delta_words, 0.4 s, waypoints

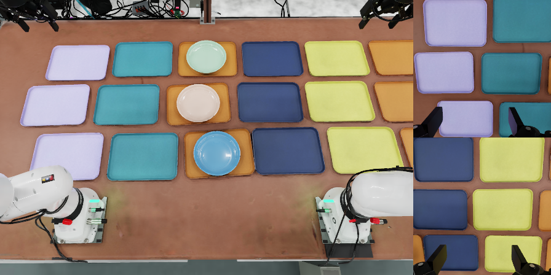R 526 606 605, 0 100 0, 100 0 2, 89. L -524 608 601, 0 100 0, 100 0 2, 89. Camera 1043, -1 93 36, 100 1 0

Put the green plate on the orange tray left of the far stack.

R left 1 near 3 tipaway 0 open 1 L right 0 open 1
